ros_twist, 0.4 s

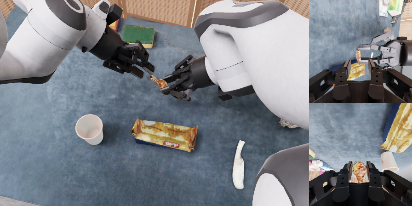R 501 -7 148, 0 71 -71, -100 0 0, 27. L 499 62 203, 0 -70 -71, 0 -71 70, 36. Camera 99 -42 823, 45 8 -89, 18 -98 0

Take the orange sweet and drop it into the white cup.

right_twist: {linear: {x: 0.001, y: 0.000, z: 0.001}, angular: {x: 0.00, y: 0.00, z: 0.00}}
right_gripper: {position: 0.000}
left_twist: {linear: {x: 0.000, y: 0.000, z: 0.000}, angular: {x: 0.00, y: 0.00, z: 0.00}}
left_gripper: {position: 0.036}
